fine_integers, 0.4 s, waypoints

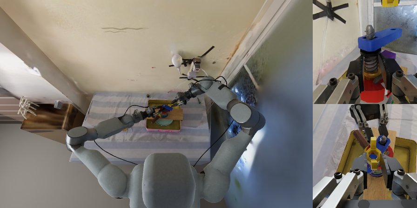R 510 -73 284, -15 69 -71, 98 19 -2, 21. L 519 -15 213, 42 -89 -17, -90 -43 0, 20. Camera 36 25 1293, 43 1 -90, 0 -100 -1
51013,-7260,28397,-15697,-18841,-6302,2057,51949,-1517,21284,16807,-10648,14100,1957

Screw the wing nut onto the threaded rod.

50177,-5949,28285,-14827,-19406,-6170,616,51940,-1522,21284,16801,-10653,14100,444
